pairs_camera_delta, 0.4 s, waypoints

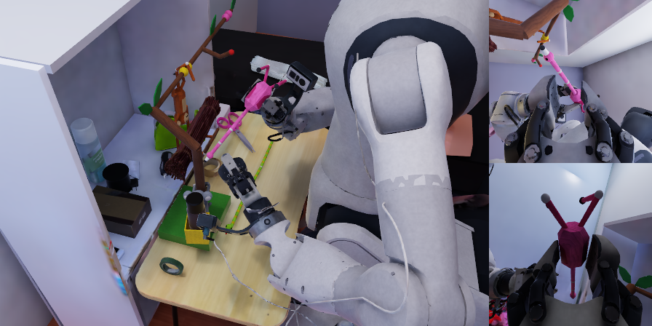R 29 -140 929, -31 -11 -94, -70 -65 30, 38. L -36 -5 914, -52 -80 31, -12 -29 -95, 29. Camera 957, 0 -73 -69

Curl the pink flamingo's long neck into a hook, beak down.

R: position x=-13 y=-6 z=-47 rotation rx=-8.0 ry=-1.4 rz=+15.3 grip=-38 | L: position x=-38 y=-12 z=-26 rotation rx=+9.3 ry=+4.4 rz=-3.7 grip=+1
